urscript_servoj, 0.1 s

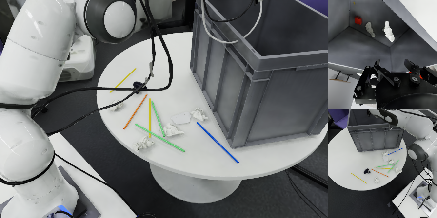R joints 3 41 -12 -51 9 124 -4, 872 -48 465, 54 -3 -84, 4 100 -2, 81. Camera 1 -480 773, 52 52 -68, 70 -71 -1
servoj([0.0560, 0.7069, -0.2042, -0.8916, 0.1485, 2.1658, -0.0690])
rq_move(15)

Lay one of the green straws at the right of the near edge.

servoj([0.0589, 0.7042, -0.2045, -0.8974, 0.1475, 2.1705, -0.0676])
rq_move(0)
